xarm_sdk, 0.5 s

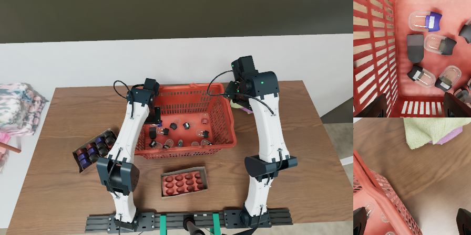R 444 -215 305, 40 -22 -89, -55 -84 -4, 82. L 404 167 195, 14 6 -99, 4 -100 -5, 53. Camera 46 59 916, 46 -2 -89, -3 -100 0
right.set_servo_cartesian([443.8, -214.9, 305.3, -177.3, -26.9, -34.4])
right.set_gripper_position(757)
left.set_servo_cartesian([403.8, 167.1, 194.8, -177.0, -8.2, 1.9])
left.set_gripper_position(491)

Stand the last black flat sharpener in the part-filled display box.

right.set_servo_cartesian([443.6, -215.0, 305.0, -177.4, -26.9, -34.4])
right.set_gripper_position(766)
left.set_servo_cartesian([411.0, 165.9, 90.4, -175.7, -4.9, 1.5])
left.set_gripper_position(495)
